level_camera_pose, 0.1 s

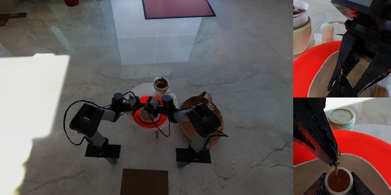R 9 919 481, -83 44 35, 39 1 92, 26. L -9 881 479, 92 26 29, 31 -7 -95, 1. Camera 998, 1 85 52, 100 -1 0
R502730370417544535539501592026 L498720370592526529531493405001

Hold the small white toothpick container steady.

R502730370417544535539501592022 L498721370592527529531493405000
